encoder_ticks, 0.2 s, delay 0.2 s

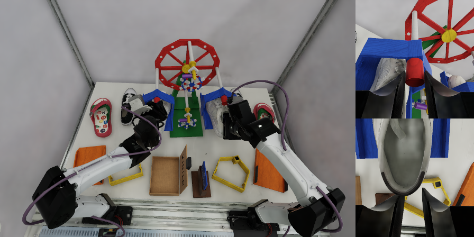R joints 27 77 76 -54 14 18, 299 -185 220, 61 5 -79, 9 -100 0, 25. L joints -44 76 50 27 -49 -32, 375 117 300, 100 10 1, 7 -82 56, 26. Camera -127 33 931, 57 0 -82, 3 -100 3
2351,2922,2918,1434,2202,2254,25,1553,2913,2615,2358,1496,1682,26

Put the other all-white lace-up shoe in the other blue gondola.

2340,2960,2929,1476,2188,2243,26,1553,2913,2615,2358,1496,1683,0
